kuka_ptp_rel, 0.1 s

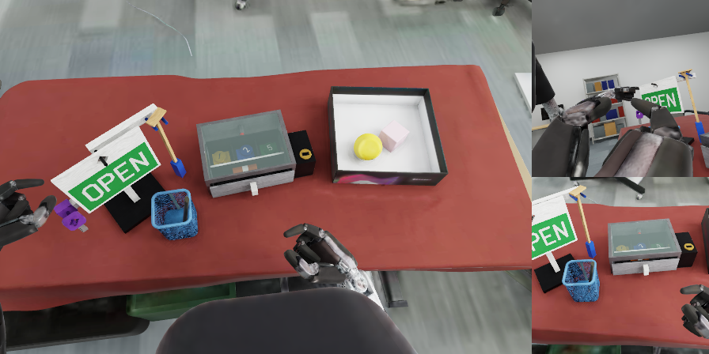R joints 11 -3 16 -116 -17 4 29, 260 -68 194, 21 86 47, 97 -14 -19, 25, tips 19 15 141, 21 65 145, 4 36 88, -12 31 84, -31 31 83. L joints -9 37 15 -99 25 24 -26, 401 326 242, 56 -83 2, 83 56 4, 29, tips 14 18 140, 13 70 146, 15 37 84, 30 31 80, 47 27 75. Camera 98 -6 766, 46 -7 -89, -16 -99 -1

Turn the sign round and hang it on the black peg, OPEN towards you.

R: GRIP(32.0)
L: PTP_REL {A1 0.28, A2 0.05, A3 0.15, A4 0.00, A5 0.09, A6 -0.12, A7 -0.08}
L: GRIP(35.3)
